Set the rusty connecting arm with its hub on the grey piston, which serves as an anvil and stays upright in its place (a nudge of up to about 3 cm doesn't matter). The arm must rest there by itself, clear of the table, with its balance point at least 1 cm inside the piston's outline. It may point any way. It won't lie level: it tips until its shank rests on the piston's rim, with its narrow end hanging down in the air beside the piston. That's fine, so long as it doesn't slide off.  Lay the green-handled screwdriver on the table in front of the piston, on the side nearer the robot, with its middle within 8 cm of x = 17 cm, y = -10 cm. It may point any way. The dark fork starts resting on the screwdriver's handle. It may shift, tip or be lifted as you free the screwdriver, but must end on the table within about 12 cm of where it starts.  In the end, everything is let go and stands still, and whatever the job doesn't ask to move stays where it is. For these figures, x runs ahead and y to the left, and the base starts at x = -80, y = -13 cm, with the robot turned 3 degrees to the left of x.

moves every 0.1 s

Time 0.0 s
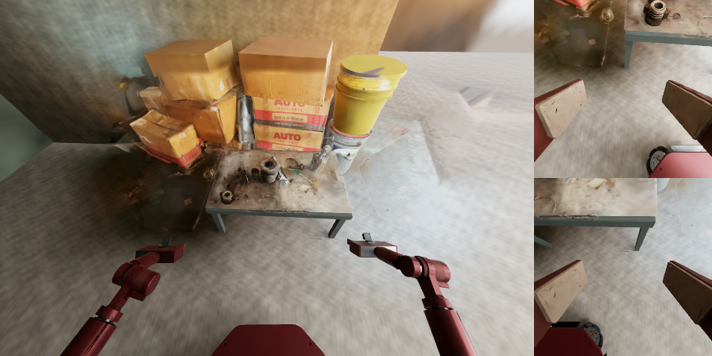C549 R598705330498581558600503499074e603644216 L396707326500581559600499500074e390643212 E500549

R494505498499498500500e499500501 B500500499
R481521490495491498500e498500502 L498504496
R463537481492482496500e494501504 L498504496
R449548473490475496500e491501506 L499503497
R443553465489472496500e489501508 L499503497
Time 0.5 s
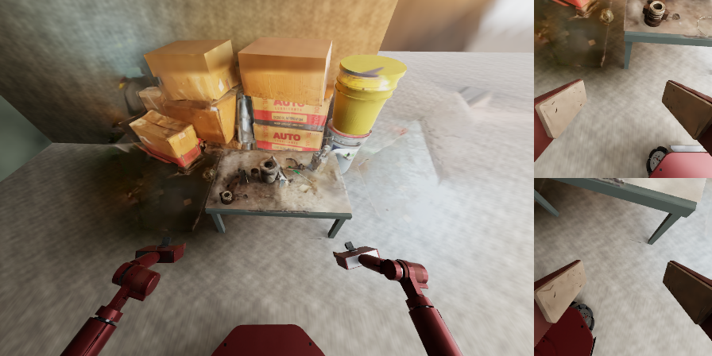C549 R580721322487588546596499529074e600644218 L396706326500581559600499500074e390643212 E500549

R443553459489470495500e488501508 L499502497
R449549456490470495500e489501508 L499501498
R459542458492474496500e491501507
R472532465494480497500e493500505
R486519477496488498500e496500503
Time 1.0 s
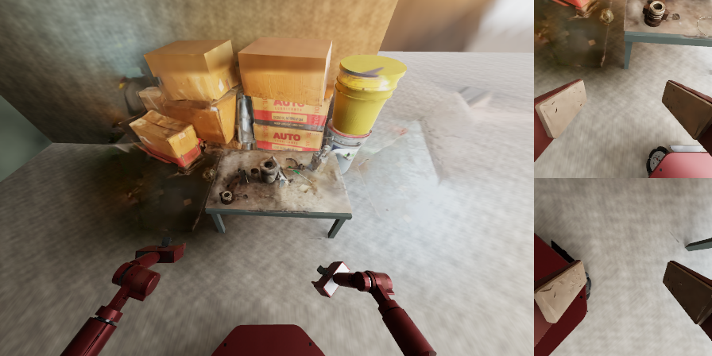C549 R557742302477594525572499569074e594645221 L396706326500581559600499500074e390643212 E500549

R498508490498496499500e500500502
R503504496
R504503497
R505502497
R505502497
R505503497
R503502498
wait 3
L503507492499501500500e502500494
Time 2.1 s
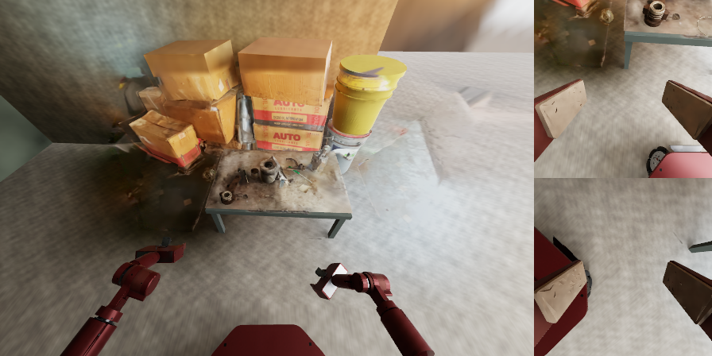C549 R556743301476594524571499571074e594645221 L396707326500581558600499500074e391643210 E500549

L512524468497504502500e506500477
L524542438494507503500e511497457
L535553412492509503500e515493442
L542553396491511502500e517486433
L546545389491513501500e517480433
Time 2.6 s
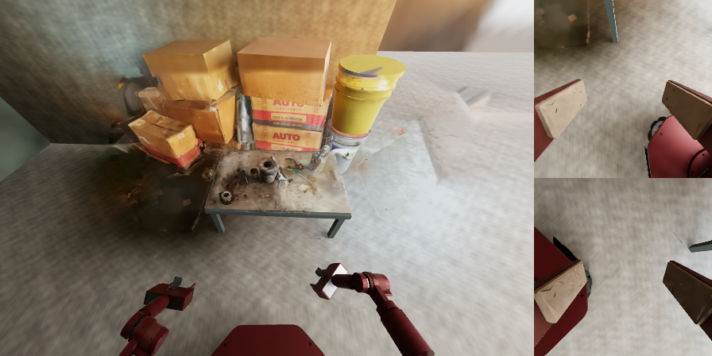C549 R556743301476594524571499571074e594645221 L412729287505587548599503484074e397639187 E500549

L544532394492512499500e516476439
L537520412494509498500e513477452
L524510445496506499500e508484471
L510503478498503500500e503494490
L502500497
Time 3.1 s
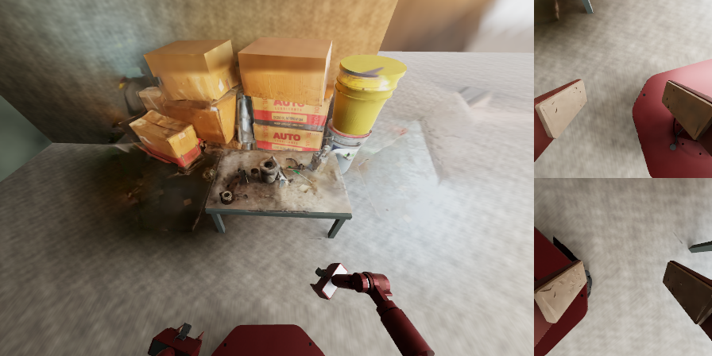C549 R556743301476594524571499571074e594645221 L425738255511591539596500472074e402631168 E500549

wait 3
B505500500
B510500500
B515500499
B518500499
B519500499
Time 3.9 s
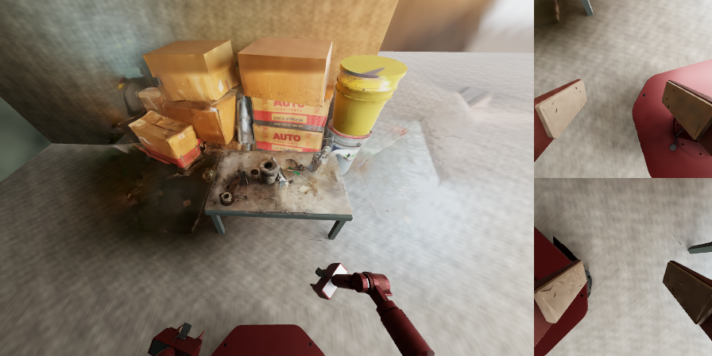C549 R556743301476594524571499571074e594645221 L425738255511591539596500472074e402631168 E500549

B519500499
B519499499
B520499499
B520499499
B520499499
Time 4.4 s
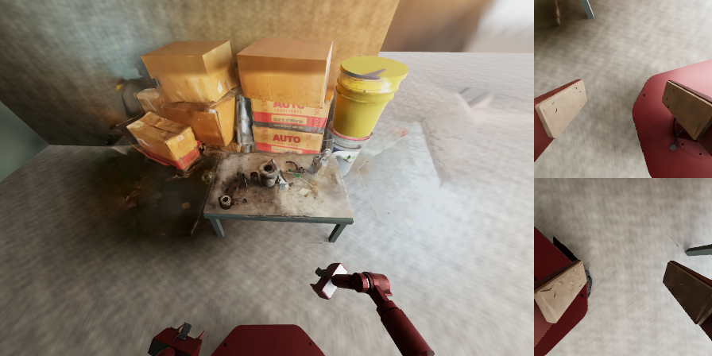C549 R556743301476594524571499571074e594645221 L425738255511591539596500472074e402631168 E500549

B520499499
B519499499
B519499499
B519499499
B519499499
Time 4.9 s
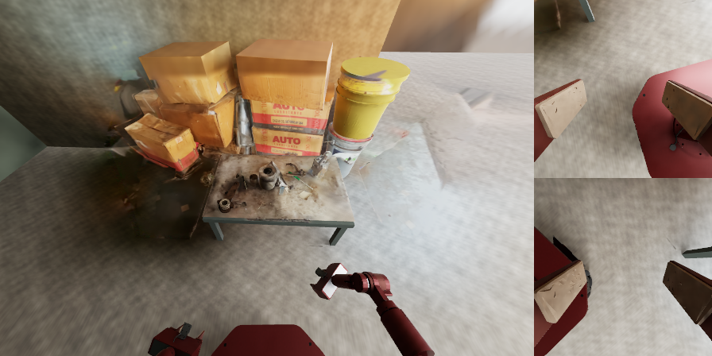C549 R556743301476594524571499571074e594645221 L425738255511591539596500472074e402631168 E500549

B520498499
B520498500
B520498500
B520498499
B519498499
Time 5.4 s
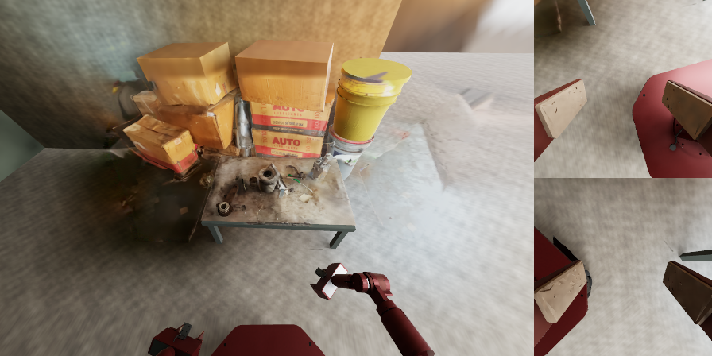C549 R556743301476594524571499571074e594645221 L425738255511591539596500472074e402631168 E500549

B519498499
B519499499
B519499499
B520499499
B520499499
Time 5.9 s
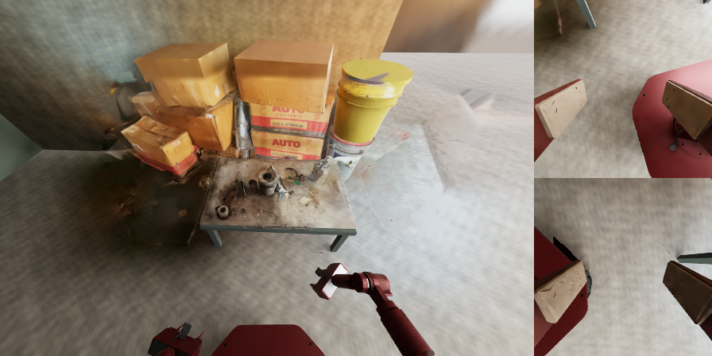C549 R556743301476594524571499571074e594645221 L425738255511591539596500472074e402631168 E500549

B520498499
B520498499
B519498499
B519498499
B519498499
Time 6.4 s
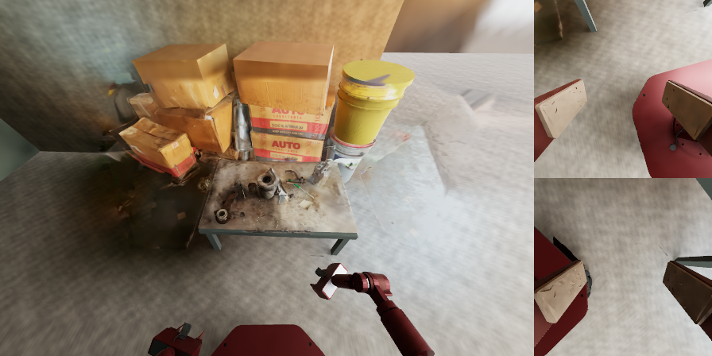C549 R556743301476594524571499571074e594645221 L425738255511591539596500472074e402631168 E500549

B519498499
B520499499
B520499499
B520499500
B519498500
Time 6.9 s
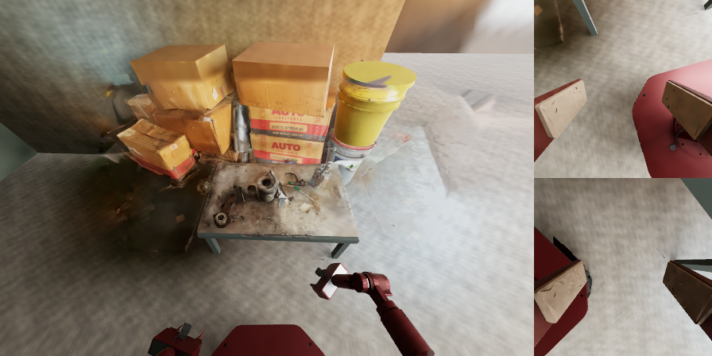C549 R556743301476594524571499571074e594645221 L425738255511591539596500472074e402631168 E500549

B519498499
B519498499
B519498499
B520499499
B520499499
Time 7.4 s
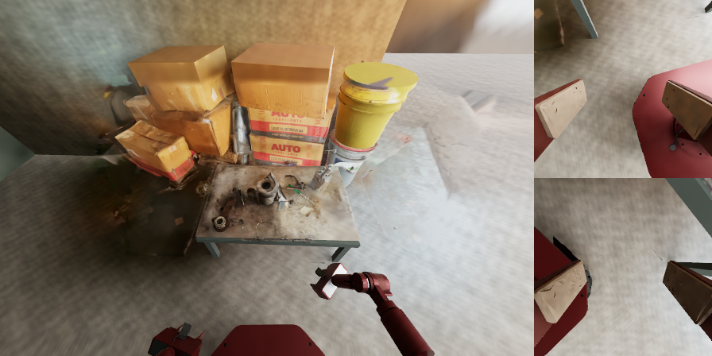C549 R556743301476594524571499571074e594645221 L425738255511591539596500472074e402631168 E500549

B520499499
B520498499
B519498499
B519498499
B519498499
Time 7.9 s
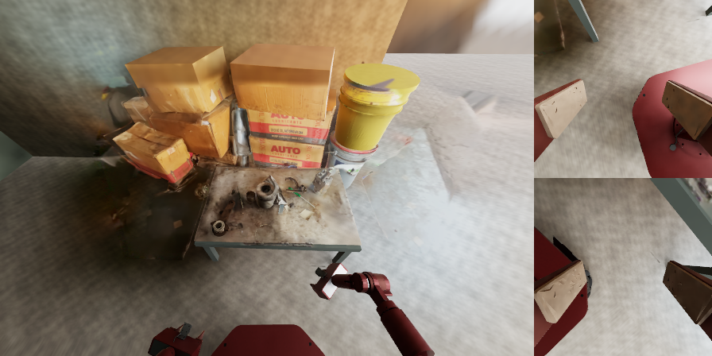C549 R556743301476594524571499571074e594645221 L425738255511591539596500472074e402631168 E500549

B519498499
B520498499
B520499500
B520499499
B520499499
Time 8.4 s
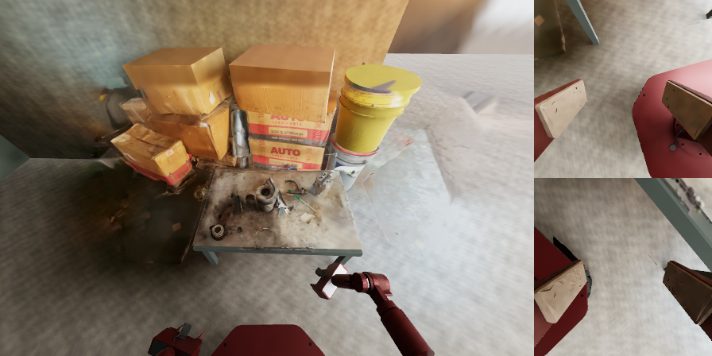C549 R556743301476594524571499571074e594645221 L425738255511591539596500472074e402631168 E500549

B519498499
B519498499
B519498499
B519498499
B520499499
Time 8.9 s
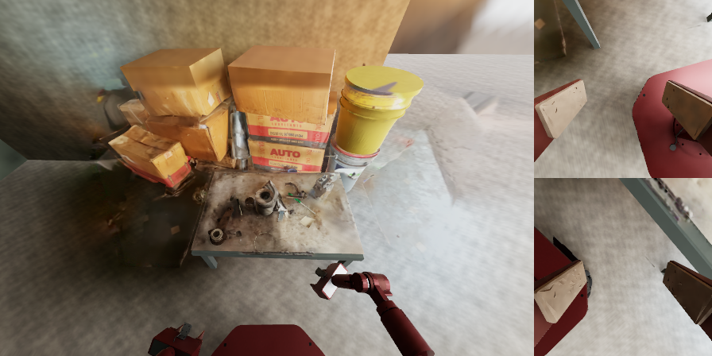C549 R556743301476594524571499571074e594645221 L425738255511591539596500472074e402631168 E500549

B520499499
B520499500
B520498499
B519498499
B519498499
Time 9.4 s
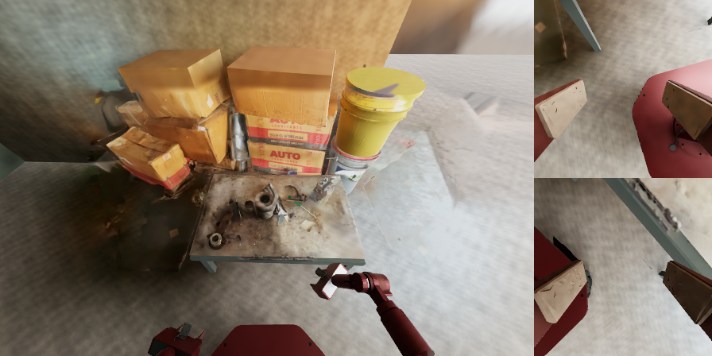C549 R556743301476594524571499571074e594645221 L425738255511591539596500472074e402631168 E500549

B519498499
B519498499
B520498499
B520498499
B520499499
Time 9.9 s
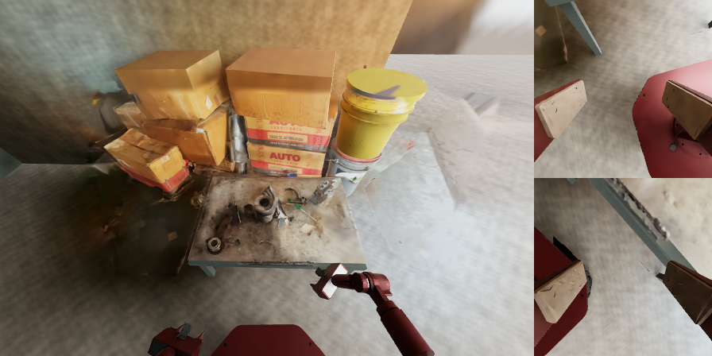C549 R556743301476594524571499571074e594645221 L425738255511591539596500472074e402631168 E500549

B520499499
B519499500
B519498500
B519498499
B519498499
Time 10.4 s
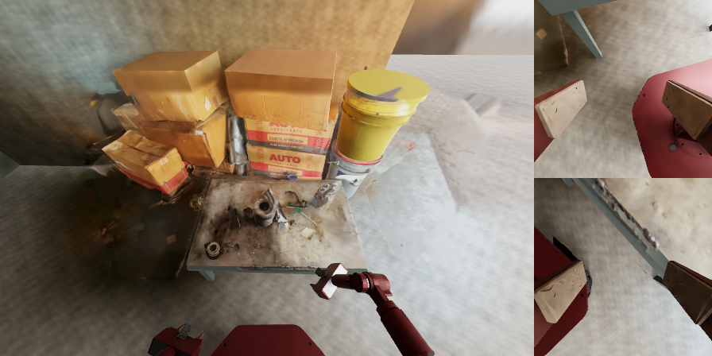C549 R556743301476594524571499571074e594645221 L425738255511591539596500472074e402631168 E500549

B520498499
B520498499
B520498499
B520499499
B519499499
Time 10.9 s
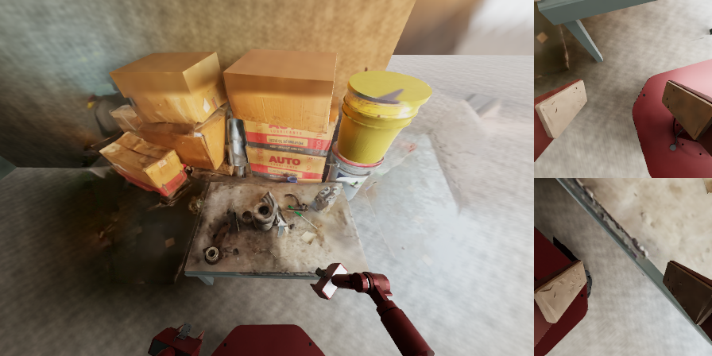C549 R556743301476594524571499571074e594645221 L425738255511591539596500472074e402631168 E500549

B519499499
B519498499
B519498499
B520498499
B520498499
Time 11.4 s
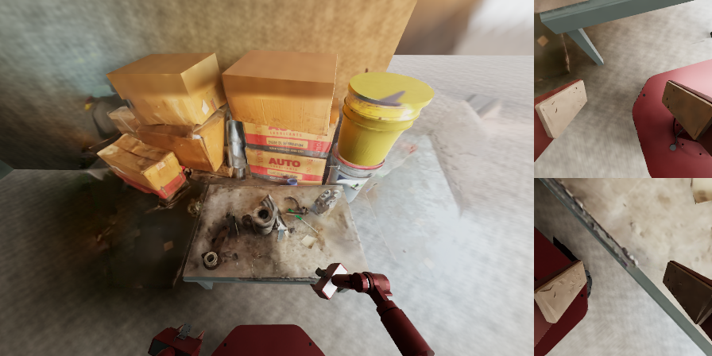C549 R556743301476594524571499571074e594645221 L425738255511591539596500472074e402631168 E500549

B520498499
B520499500
B519499499
B519499499
B519498499
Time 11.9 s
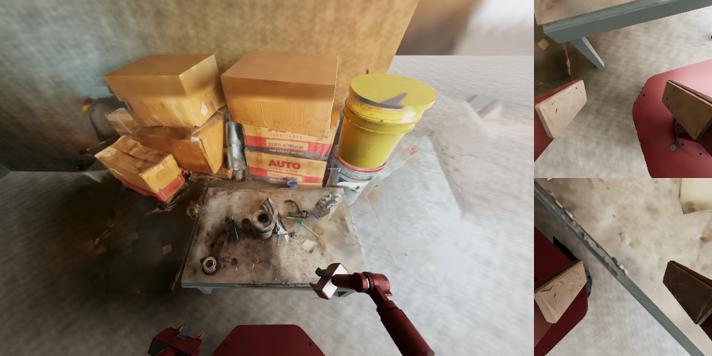C549 R556743301476594524571499571074e594645221 L425738255511591539596500472074e402631168 E500549

B519498499
B520498499
B520498499
B520498499
B520498499
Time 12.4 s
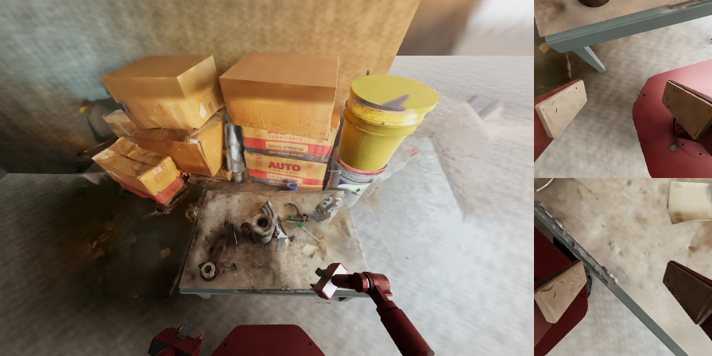C549 R556743301476594524571499571074e594645221 L425738255511591539596500472074e402631168 E500549

B519499500
B519499500
B519499499
B519498499
B520498499
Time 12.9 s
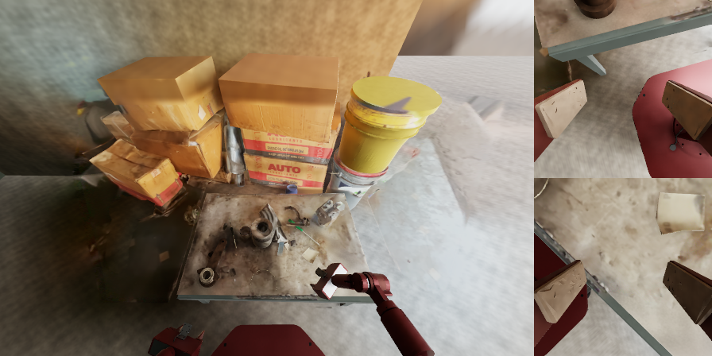C549 R556743301476594524571499571074e594645221 L425738255511591539596500472074e402631168 E500549

B520498499
B520498499
B520498499
B519498499
B519499499
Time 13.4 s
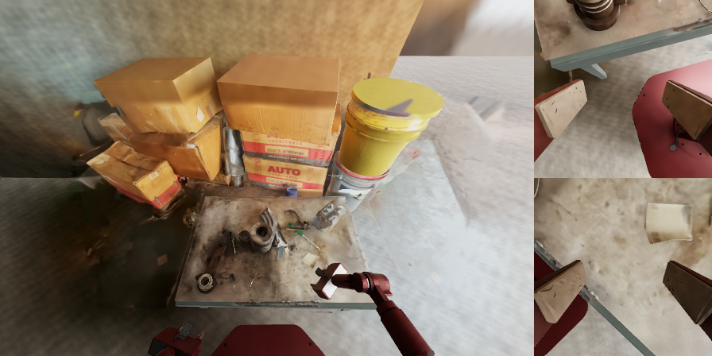C549 R556743301476594524571499571074e594645221 L425738255511591539596500472074e402631168 E500549

B519499499
B519499499
B520498499
B520498500
B520498500
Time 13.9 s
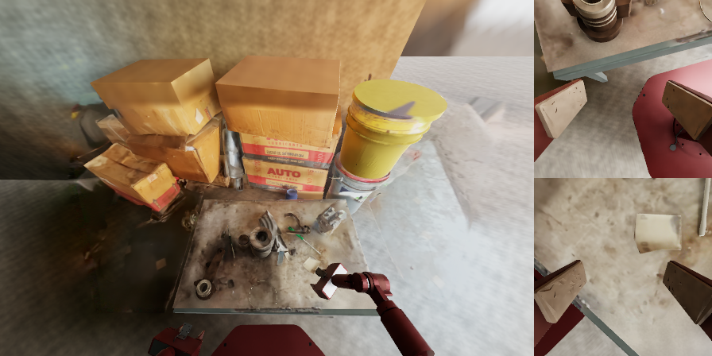C549 R556743301476594524571499571074e594645221 L425738255511591539596500472074e402631168 E500549

B520498499
B519498499
B519498499
B519499499
B519499499
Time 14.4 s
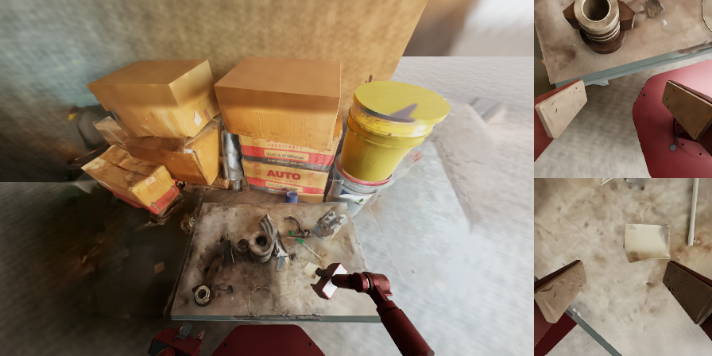C549 R556743301476594524571499571074e594645221 L425738255511591539596500472074e402631168 E500549

B520499499
B520498499
B520498499
B520498499
B520498499
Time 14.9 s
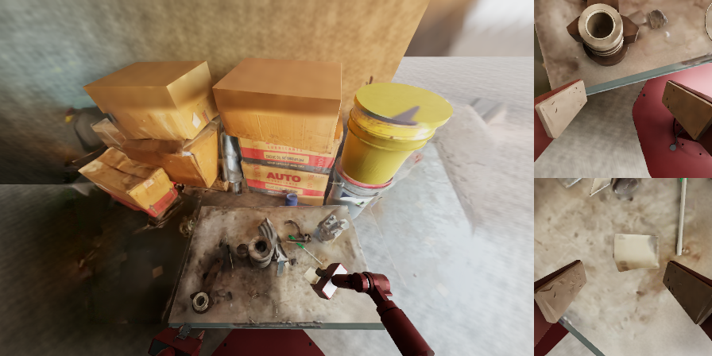C549 R556743301476594524571499571074e594645221 L425738255511591539596500472074e402631168 E500549

B519499499
B519499500
B519499499
B519498499
B520498499
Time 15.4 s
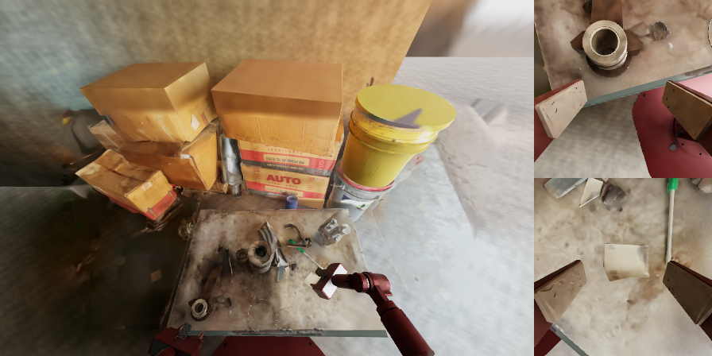C549 R556743301476594524571499571074e594645221 L425738255511591539596500472074e402631168 E500549

B520498499
B520498499
B520498499
B519498499
B519498500
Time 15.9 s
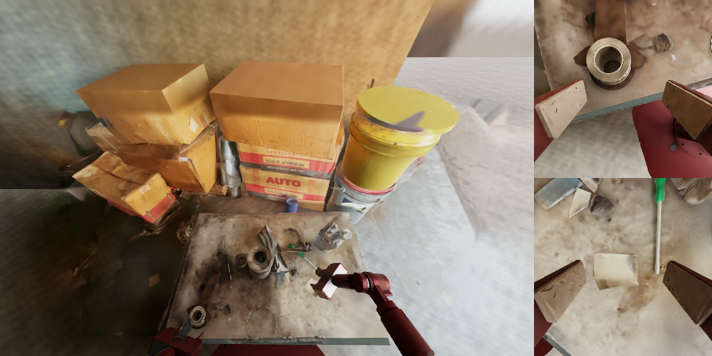C549 R556743301476594524571499571074e594645221 L425738255511591539596500472074e402631168 E500549

B519499499
B519499499
B520499499
B520498499
B520498499
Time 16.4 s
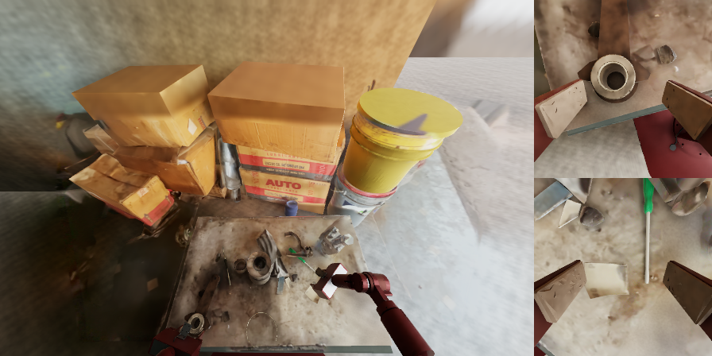C549 R556743301476594524571499571074e594645221 L425738255511591539596500472074e402631168 E500549

B520498499
B519498499
B519498499
B519498500
B520499500
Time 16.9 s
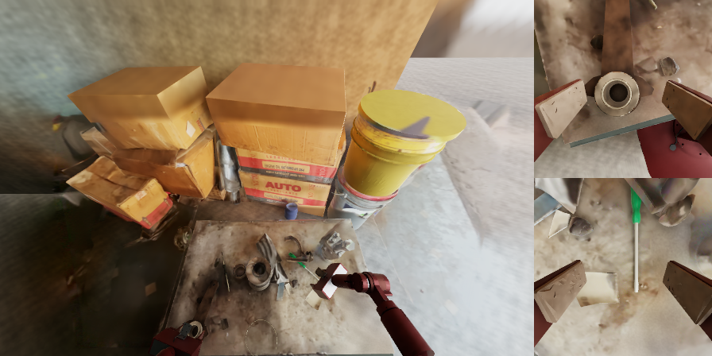C549 R556743301476594524571499571074e594645221 L425738255511591539596500472074e402631168 E500549

B520499499
B520499499
B515499499
B509498500
B505498500
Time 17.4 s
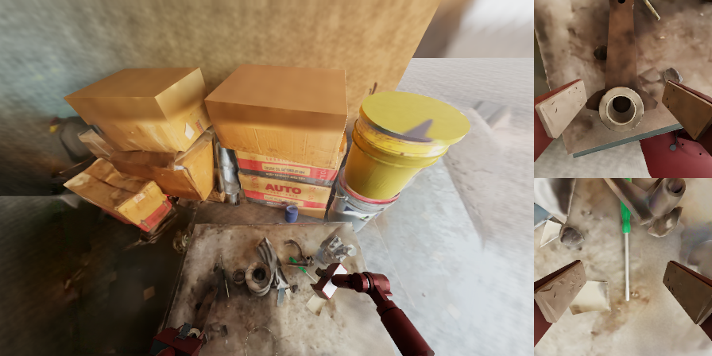C549 R556743301476594524571499571074e594645221 L425738255511591539596500472074e402631168 E500549

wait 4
L500502500
L500504501
L500507504
L501509506
L501511507
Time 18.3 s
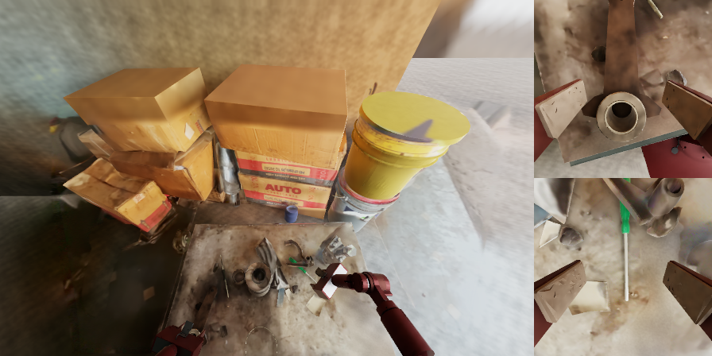C549 R556743301476594524571499571074e594645221 L426741257512591539596500472074e402633171 E500549

L501512507
L500508505
L500508505e495504509
L501511506e496505511
L501508505
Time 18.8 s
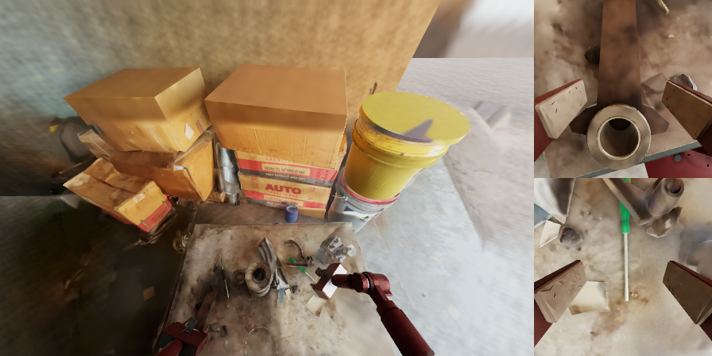C549 R556743301476594524571499571074e594645221 L427746259512591539596500472074e402636176 E500549

L501508505
L501511505
L500507504
L501507504
L502510505
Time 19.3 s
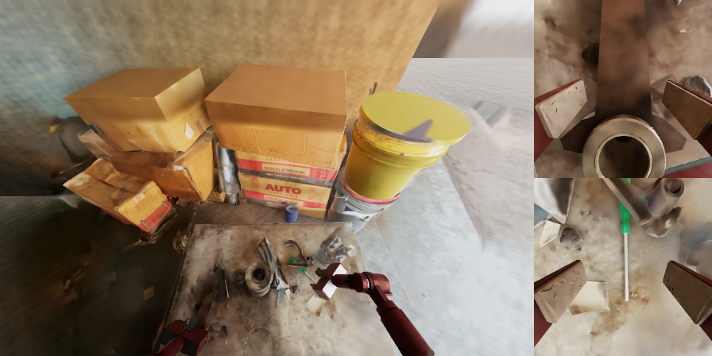C549 R556743301476594524571499571074e594645221 L426751261511591539596500472074e403637180 E500549

L502510506
L501509505e498504511
L501507504e496503508
L500504503
L500502501500500500460
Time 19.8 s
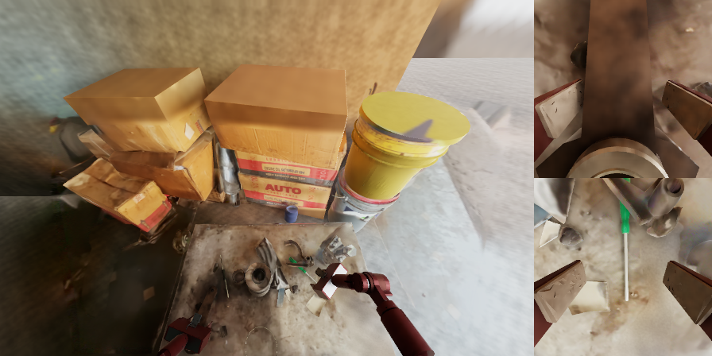C549 R556743301476594524571499571074e594645221 L427754263512591540596500472063e404639184 E500549

L500501500500500499460
L500500500500500499460
L500500500500500500460
L500500500500500500460
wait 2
L500498500
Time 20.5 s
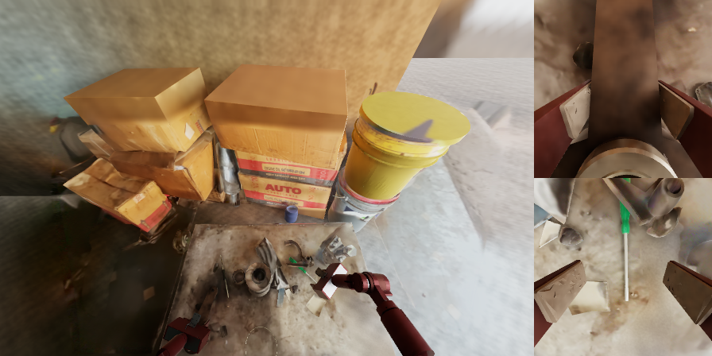C549 R556743301476594524571499571074e594645221 L427754264512591540596500471053e403639184 E500549

L500496500
L500488500
L501480499
L501470502
L502463501
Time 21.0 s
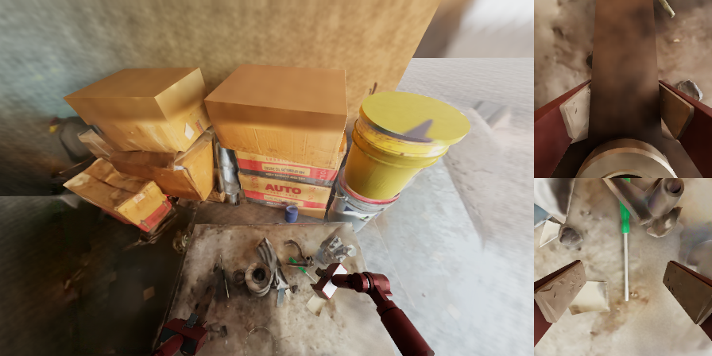C549 R556743301476594524571499571074e594645221 L426745262512592539596500472053e399637179 E500549

L505459503
L509457505
L513455509
L516455511
L518455512
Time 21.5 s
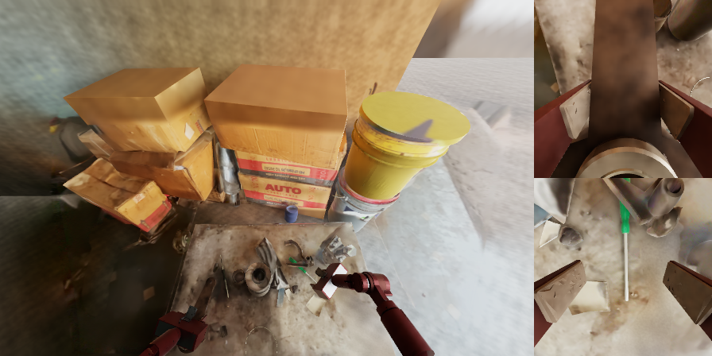C549 R556743301476594524571499571074e594645221 L432722266511592538596500472053e399634174 E500549

L518455512
L516458511
L515462511
L511474508
L507483506e497503507
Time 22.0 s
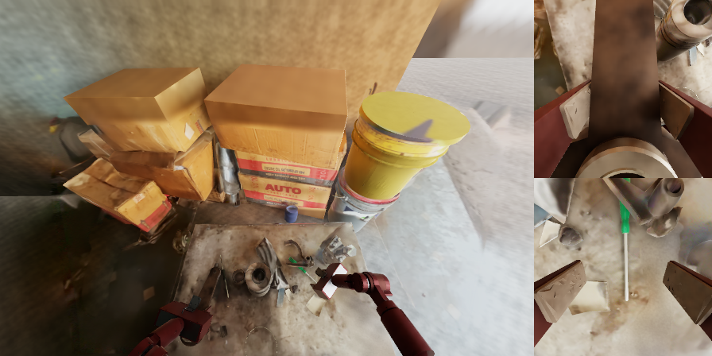C549 R556743301476594524571499571074e594645221 L439704270512592538596499472053e404635175 E500549

L503492503e493502505
L501497502
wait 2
L500498502
L500498502
hold
